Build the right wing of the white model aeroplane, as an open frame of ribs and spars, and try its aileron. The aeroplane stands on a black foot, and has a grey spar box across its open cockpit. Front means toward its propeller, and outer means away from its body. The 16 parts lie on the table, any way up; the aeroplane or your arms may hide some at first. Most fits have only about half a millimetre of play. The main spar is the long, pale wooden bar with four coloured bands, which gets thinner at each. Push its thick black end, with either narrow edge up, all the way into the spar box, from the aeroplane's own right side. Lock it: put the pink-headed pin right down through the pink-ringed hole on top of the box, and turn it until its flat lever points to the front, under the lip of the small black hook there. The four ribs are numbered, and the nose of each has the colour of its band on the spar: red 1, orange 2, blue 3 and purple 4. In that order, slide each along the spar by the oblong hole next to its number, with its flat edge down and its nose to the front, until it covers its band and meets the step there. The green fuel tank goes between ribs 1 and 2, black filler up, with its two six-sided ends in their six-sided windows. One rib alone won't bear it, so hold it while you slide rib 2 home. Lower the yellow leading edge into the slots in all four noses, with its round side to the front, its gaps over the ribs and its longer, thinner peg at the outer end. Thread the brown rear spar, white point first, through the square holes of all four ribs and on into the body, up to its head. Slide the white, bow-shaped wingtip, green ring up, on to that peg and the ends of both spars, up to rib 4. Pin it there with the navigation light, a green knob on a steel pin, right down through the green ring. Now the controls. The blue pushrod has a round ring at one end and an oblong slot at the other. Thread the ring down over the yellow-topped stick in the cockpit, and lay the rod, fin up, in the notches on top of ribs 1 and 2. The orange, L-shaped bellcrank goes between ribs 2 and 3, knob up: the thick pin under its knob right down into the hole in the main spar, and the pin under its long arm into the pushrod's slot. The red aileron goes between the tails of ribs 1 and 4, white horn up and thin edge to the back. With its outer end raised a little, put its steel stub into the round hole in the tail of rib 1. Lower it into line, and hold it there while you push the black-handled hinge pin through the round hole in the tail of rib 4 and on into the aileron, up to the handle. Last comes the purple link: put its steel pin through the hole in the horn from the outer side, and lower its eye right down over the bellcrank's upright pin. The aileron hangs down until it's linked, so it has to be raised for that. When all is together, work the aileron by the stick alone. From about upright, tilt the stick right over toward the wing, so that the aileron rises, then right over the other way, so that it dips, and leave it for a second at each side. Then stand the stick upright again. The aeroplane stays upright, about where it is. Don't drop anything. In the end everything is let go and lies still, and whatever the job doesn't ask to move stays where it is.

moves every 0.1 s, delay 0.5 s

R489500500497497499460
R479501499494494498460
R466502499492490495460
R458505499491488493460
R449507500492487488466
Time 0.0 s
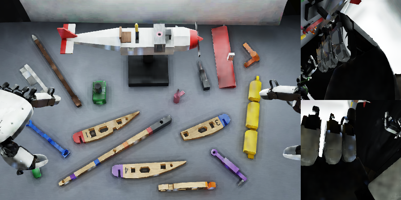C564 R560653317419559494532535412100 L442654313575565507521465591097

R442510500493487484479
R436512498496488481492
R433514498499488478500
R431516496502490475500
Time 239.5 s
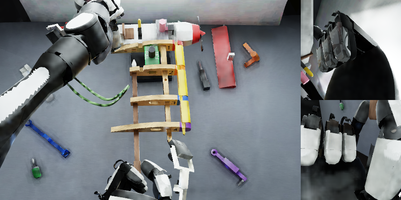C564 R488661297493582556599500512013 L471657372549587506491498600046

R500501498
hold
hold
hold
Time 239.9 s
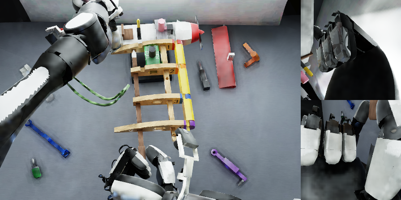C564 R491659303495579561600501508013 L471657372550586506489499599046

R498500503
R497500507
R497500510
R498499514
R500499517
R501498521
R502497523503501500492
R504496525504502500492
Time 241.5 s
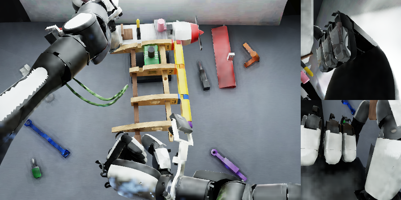C564 R488660309493581559600502509013 L470657372550586506490499600045

R502498506
R502498506
R502498505
R502498504
R501499502
R501499502
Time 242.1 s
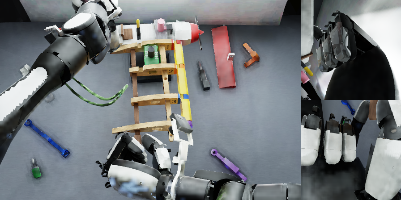C564 R489660309493580559600501510013 L470657372550586506490499600045

hold
hold
hold
hold
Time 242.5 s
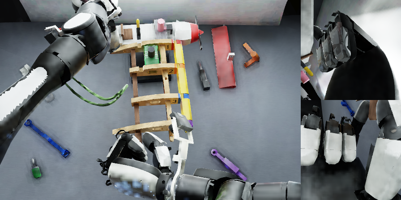C564 R489660311494580560600501509013 L470657372550586506490499600045

hold
R498499499500501500492 L498499500
R495499499500502500492 L497499500500501500490
R491500499499504501492 L497499501500503500490
R489500498499504501492 L498499501500504500490
R487500497498503502492 L498499501500504500490
R485500497498503502492 L497499501501504500490
R486500497500503501492 L498500500501503500490
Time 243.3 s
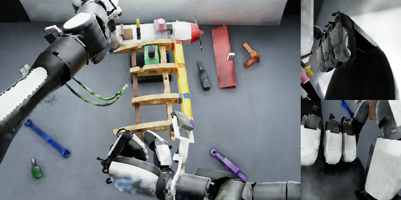C564 R489660311495579561600500508013 L470657372550586505490499600045

R486499497 L497500499500502500490
R489498498 L497500499
R491497498 L497500499
R493497498 L498500499
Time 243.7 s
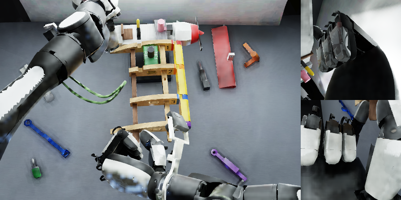C564 R487660312498580560600500503013 L470657372550586503495500600045

R493497498 L498500499
R493497498 L497500499
R493497498 L498500499
R493497499 L498500499
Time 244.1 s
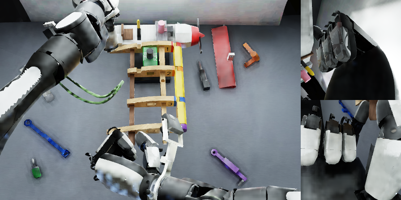C564 R485660311500580560600500499013 L470657373550586502499499600045

R493497498 L497500499
R493497498 L497500499
R493497498 L498500499
R493497498 L498500499
R493497498 L498500499
R493497498 L498500499
R497496497501499501523 L499500498499499500521
R500496497501499501523 L500501498499500500521
R499496497501499501516 L500500498499499499513
R498500495500498500510 L499499500500499499509
R498500495500498500508 L498499500501500500507
R498501495500498499506 L498499501501500500505
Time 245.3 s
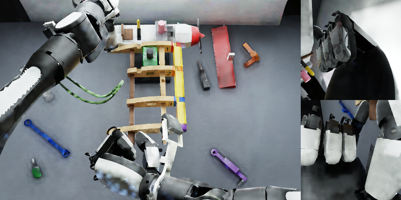C564 R485660311500580559600501499013 L470657373550587501499499600045

R498501495500498499506 L498499501
R497501495500498500505
R497500496500499500505
R497501496500499500505
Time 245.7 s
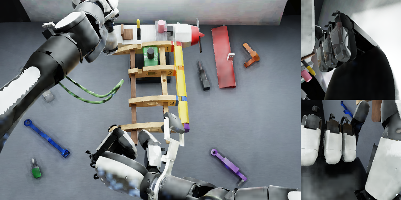C564 R485659312500580560600502498022 L470657372550587501498500600055

R497501496499499500505
R497501496500499500505
R497501497
R497500497
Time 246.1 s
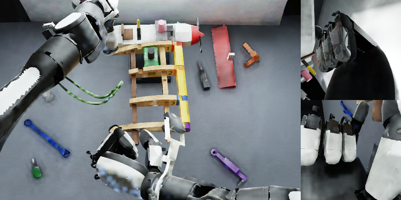C564 R486659312500580560600501499024 L470657372550586501498500600055

R498500497
R498501497
R498501498
R498501498
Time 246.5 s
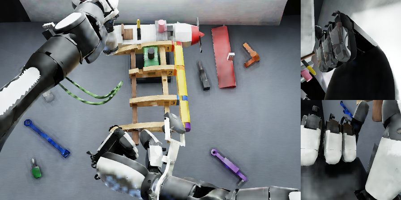C564 R486659312500579561600501499024 L470657372550586501498500600056

R499501498
hold
R499498491 L497490505
R498496483 L493479510
R498496479 L489472510502502499500
R498497478 L486468508505504499500
R499498481 L470473494509510502500
R500498485 L457477482512516506500
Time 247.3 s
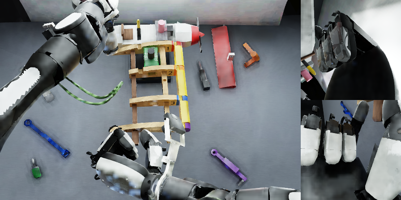C564 R486659312500579562600501499025 L470657372550587500499500600056

R500500491 L442485469513520509500
R501501495 L431494461512520510500
R501502498 L447497473507510506500
R501502498 L470495490503501502500
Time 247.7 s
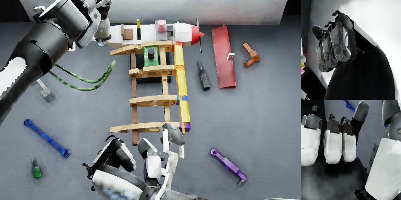C564 R485656305500578562600501499025 L467647374549587501506496600056

R501502499 L493495499
R501502499 L503497500
L503498501
L501498501
